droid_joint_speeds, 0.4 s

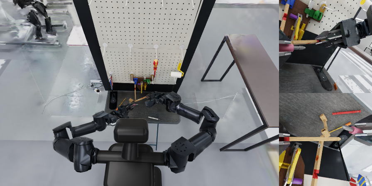R joints -65 -53 85 -104 7 12 29, 545 -105 278, 51 53 -68, 61 33 72, 8. L joints -33 52 -70 -115 -10 13 6, 461 29 266, 67 -71 -21, -48 -21 -85, 15. Camera -149 -43 1369, 55 1 -83, 3 -100 1

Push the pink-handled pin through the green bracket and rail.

[-0.09, 0.09, 0.05, 0.08, 0.34, -0.11, 0.29, 1.00, -0.25, -0.23, -0.04, 0.33, -0.30, -0.07, -0.02, 1.00]
